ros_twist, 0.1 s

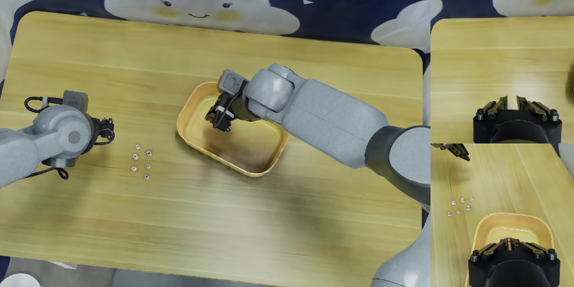R 557 25 77, 11 42 -90, 97 -25 0, 8. L 514 251 92, 42 -1 -91, 0 -100 0, 20. Camera 114 -41 1333, 29 3 -96, 11 -99 0

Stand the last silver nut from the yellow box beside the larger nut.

right_twist: {linear: {x: -0.050, y: 0.144, z: 0.052}, angular: {x: -0.03, y: -0.04, z: 0.25}}
right_gripper: {position: 0.002}
left_twist: {linear: {x: 0.000, y: 0.000, z: 0.000}, angular: {x: 0.00, y: 0.00, z: 0.00}}
left_gripper: {position: 0.021}
